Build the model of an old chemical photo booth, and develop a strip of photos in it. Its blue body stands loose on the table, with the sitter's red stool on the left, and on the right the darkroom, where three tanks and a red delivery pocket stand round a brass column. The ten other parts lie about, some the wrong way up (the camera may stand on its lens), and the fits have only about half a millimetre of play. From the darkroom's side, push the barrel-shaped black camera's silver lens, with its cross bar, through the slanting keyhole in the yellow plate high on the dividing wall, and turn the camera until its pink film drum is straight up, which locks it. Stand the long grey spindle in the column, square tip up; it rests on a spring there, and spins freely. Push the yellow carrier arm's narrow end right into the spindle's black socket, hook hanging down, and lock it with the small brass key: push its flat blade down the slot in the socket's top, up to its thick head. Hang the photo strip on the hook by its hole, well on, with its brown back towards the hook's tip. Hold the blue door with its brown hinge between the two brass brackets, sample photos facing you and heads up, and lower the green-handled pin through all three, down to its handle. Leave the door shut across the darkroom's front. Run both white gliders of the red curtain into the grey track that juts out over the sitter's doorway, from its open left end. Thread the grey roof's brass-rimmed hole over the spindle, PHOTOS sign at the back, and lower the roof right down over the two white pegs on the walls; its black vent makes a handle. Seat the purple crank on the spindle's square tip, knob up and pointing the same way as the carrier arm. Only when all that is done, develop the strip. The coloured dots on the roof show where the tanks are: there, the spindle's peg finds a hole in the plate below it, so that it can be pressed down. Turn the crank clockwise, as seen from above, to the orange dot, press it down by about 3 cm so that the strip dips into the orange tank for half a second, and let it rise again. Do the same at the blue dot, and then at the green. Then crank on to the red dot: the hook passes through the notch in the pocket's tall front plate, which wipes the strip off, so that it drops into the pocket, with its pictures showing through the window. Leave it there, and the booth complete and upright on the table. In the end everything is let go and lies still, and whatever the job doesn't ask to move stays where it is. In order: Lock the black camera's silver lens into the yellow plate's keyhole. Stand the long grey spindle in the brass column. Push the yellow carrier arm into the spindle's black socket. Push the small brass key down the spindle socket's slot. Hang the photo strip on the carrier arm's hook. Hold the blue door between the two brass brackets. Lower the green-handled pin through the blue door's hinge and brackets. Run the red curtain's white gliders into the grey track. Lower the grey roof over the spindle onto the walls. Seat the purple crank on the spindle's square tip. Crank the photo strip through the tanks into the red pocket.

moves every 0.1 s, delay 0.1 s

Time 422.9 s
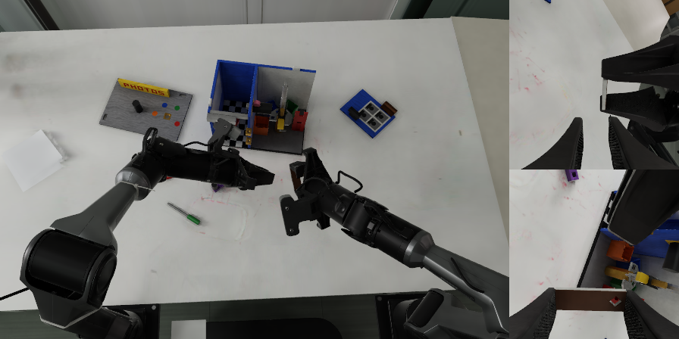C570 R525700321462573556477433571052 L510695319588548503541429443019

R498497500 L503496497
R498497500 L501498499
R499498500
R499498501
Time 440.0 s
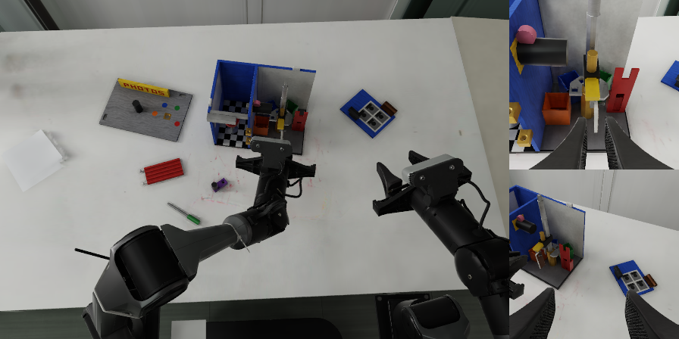C570 R564668318472550582593494535054 L516705344516544588599494485013

R498511536491494491492 L497459500502511490500
R498514538491494491495 L494458498502511491500
R498508525494495494500 L496473498501508494500
R500510525494495495493 L495473496501508495500
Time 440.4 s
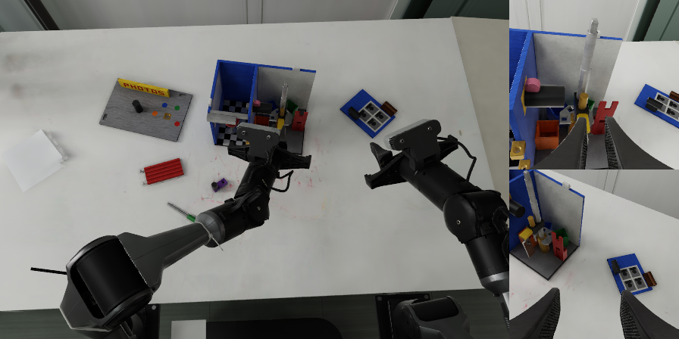C570 R563674330473562574590489542046 L515691344530538587595484474013

R501512528494495496493 L492471493501509495500
R502517535492494495500 L489464492502511495500
R500511524495496497500 L492474494501508496500
R501513523495495497494 L490476492501508498500
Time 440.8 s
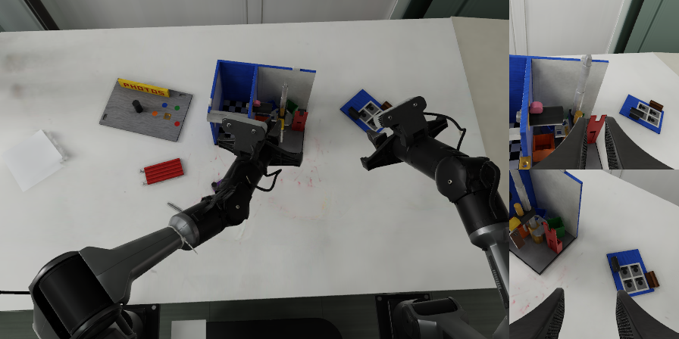C570 R564681339474570566587488548040 L512680342540534585592479466013

R503516525495495497494 L486475488501508498500
R504521531494494497500 L482470485502510498500
R502514521496495498500 L488479489502507499500
R503515521496495498500 L485482487501507501500
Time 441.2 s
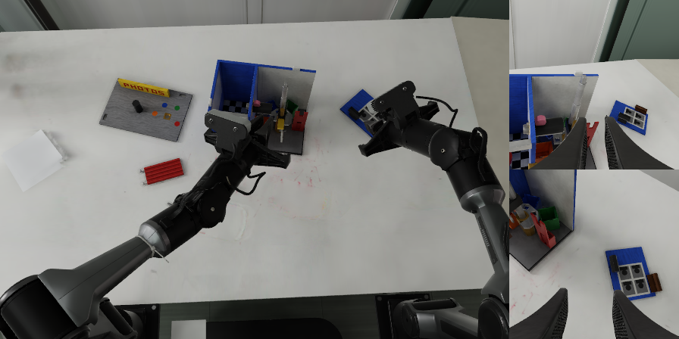C570 R565688348473576559584489553034 L507671338548530583588477458013

R504519523495494499500 L479483484501506503500
R506525527494494499500 L473479480501507503500
R503517519496495499500 L482485486501505503500
R503517517497495500500 L479490484501504505500
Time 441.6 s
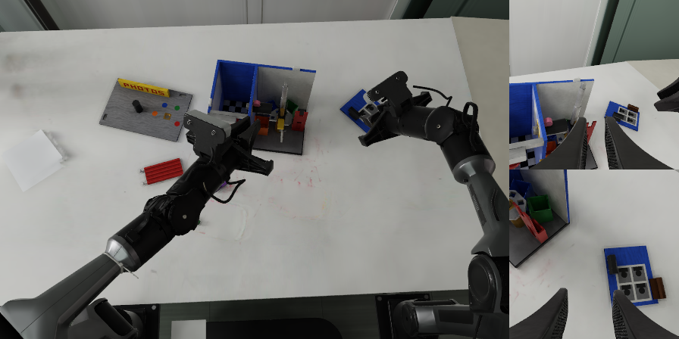C570 R566696355472580552581491558034 L501663333553528580585479452013

R504520519497495500500 L474493482501503506500
R507526523496494500500 L467491477501503507500
R505519517497496500500 L477494483500502505500
R505519515497496500500 L476498483500501507500
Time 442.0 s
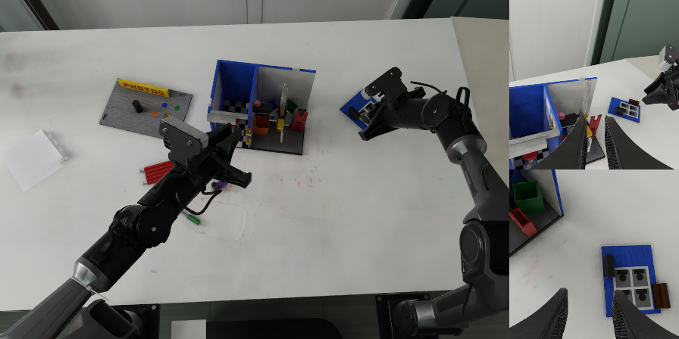C570 R568706361470583546578494562034 L493659327554528579584484448013

R505521516497495501500 L471501482499499508500
R507527518496494501500 L463502479499497509500
R505520513497496501500 L471503484499497508500
R504515510498497501500 L470506485499496508500
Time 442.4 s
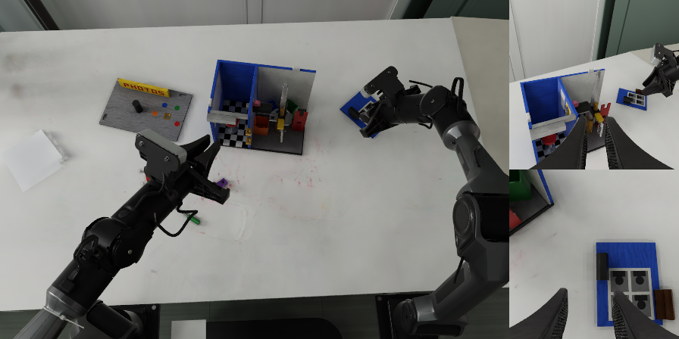C570 R570715366468585541575497566034 L484657320552531580585491448013

R504512509499497501500 L466508485499494509500
R505514510499497501500 L460510482499493510500
R504509508 L469509487498494508500
R501502505 L471509488498493507500
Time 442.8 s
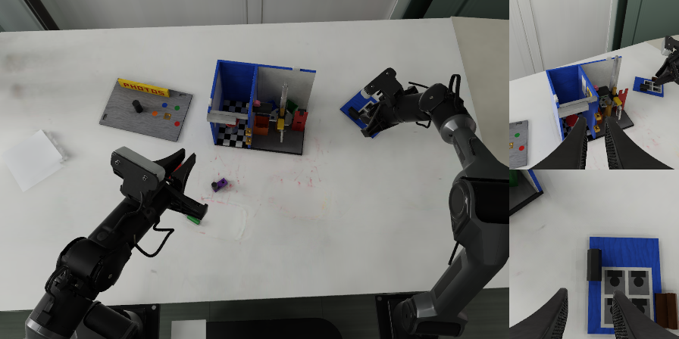C570 R572722368466586537574499568034 L474658314545534582588498453013

R499496503 L472509489498493507500
R498494503 L470509489499492507500
R499494503 L474509491498492506500
R498494502 L478508492498493504500
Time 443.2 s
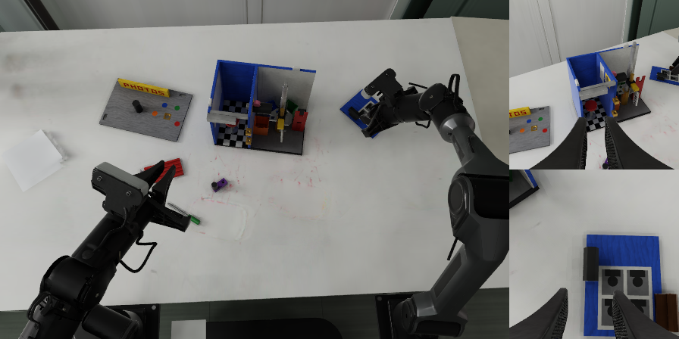C570 R573723369466587537573499568034 L465660309537537585591504458013

R499495501 L481506494499494503500
R499497500 L484506495499495503500
R499497500 L487504496499496502500
R500497501 L488503496499496502500
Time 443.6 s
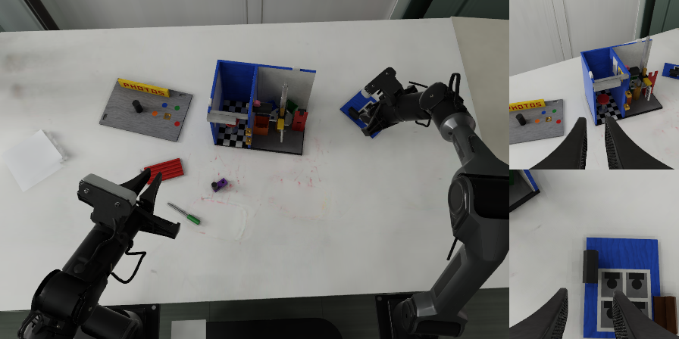C570 R572722369466586537573499568034 L460661307532537587593506463013

R500498501 L489503496499496502500
R500498500 L489504496499496502500
L489504497499496502500
L492504499499497501500
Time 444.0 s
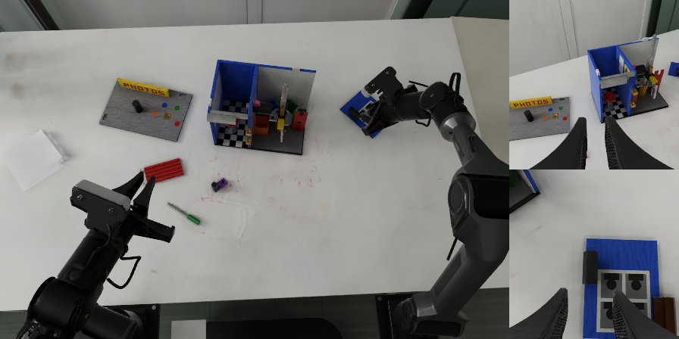C570 R572722370466586537573499568034 L458661305529537588594508466013

L495503500
L496503501
L497502500
L498502500
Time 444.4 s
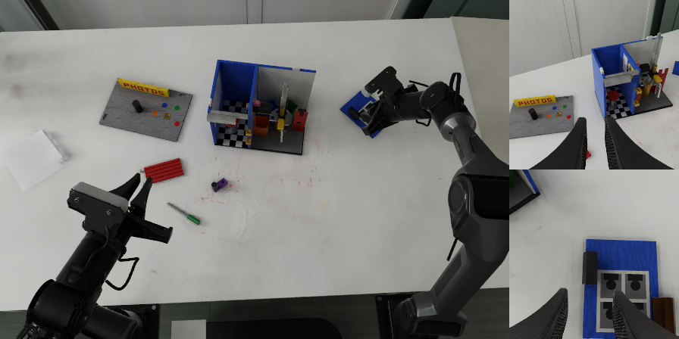C570 R572722370466586538573499568034 L457661305528537589594508467013

L498502500
L498502500
L498502500
hold
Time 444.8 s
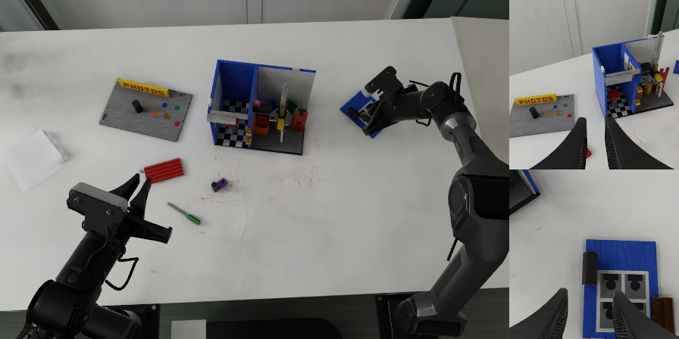C570 R572721370466586538573499568034 L456661305527537589594508468013

hold
hold
hold
R497507503
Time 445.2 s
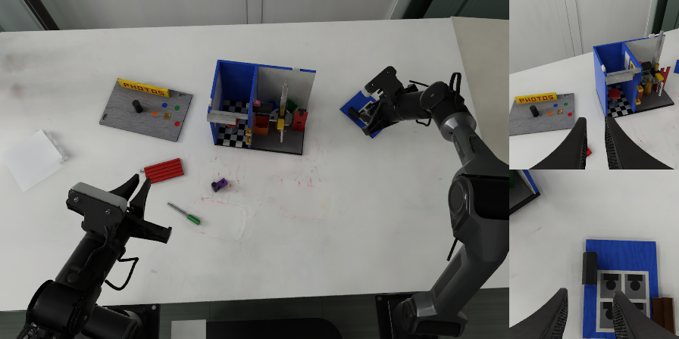C570 R572721370466586538573499568034 L456661305527538589594508468013

R493514506
R492517508
R492520509
R493518510
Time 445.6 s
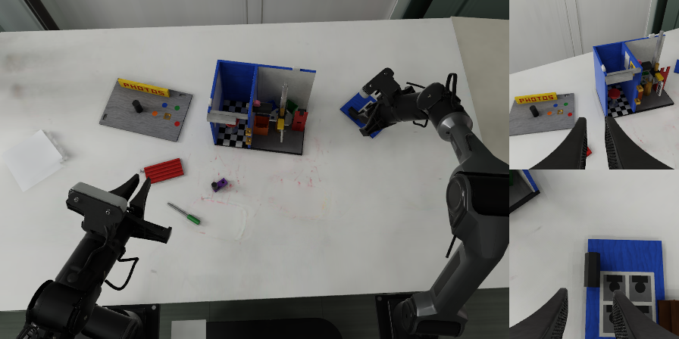C570 R571725370465586537573501568034 L456661305527538589594508468013

R494515511
R495510510
R496509510
R496509510
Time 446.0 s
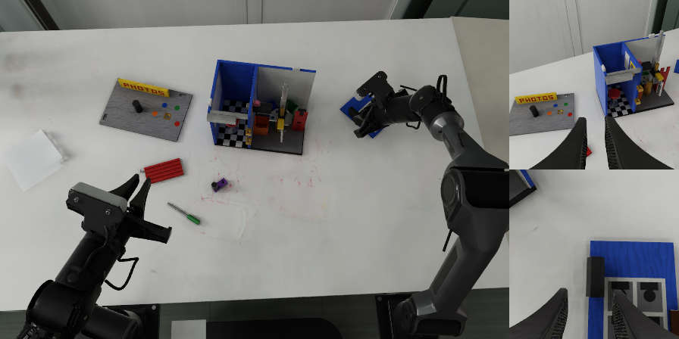C570 R569729371465587536573501568034 L456661305527538589594508468013

R496509510
R496508509
R496508508
R496508508
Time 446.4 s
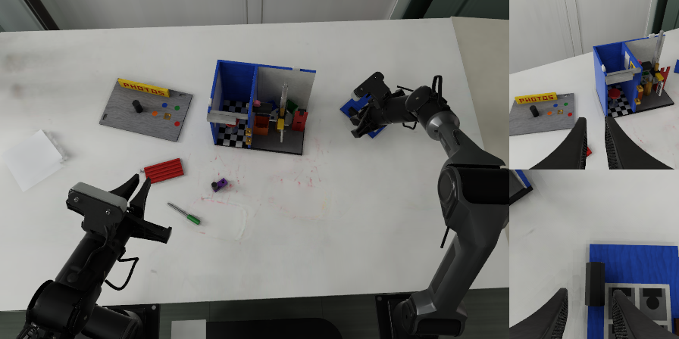C570 R568731372465586536573501568034 L456661305527538589594508468013

R497508508
R497506507
R498504507
R498502506
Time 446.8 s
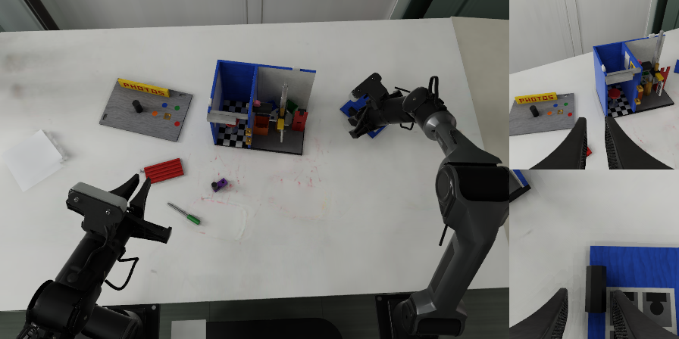C570 R568733372465586536573501568034 L456661305527538589594508468013

R499502506
R499502506
R499502506
R499501505
R499501503
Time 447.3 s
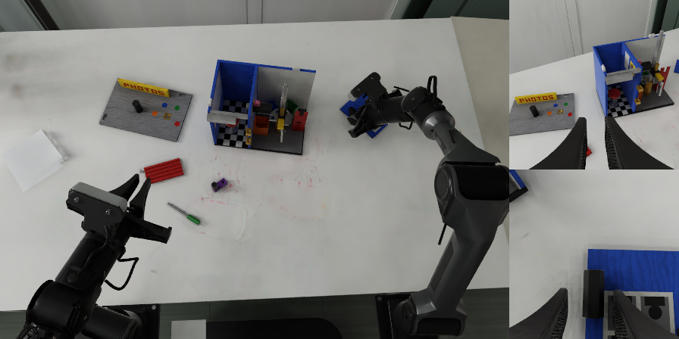C570 R567733374465586537573500568034 L456661305527538589594508468013

hold
hold
hold
hold
R500500500500500500466
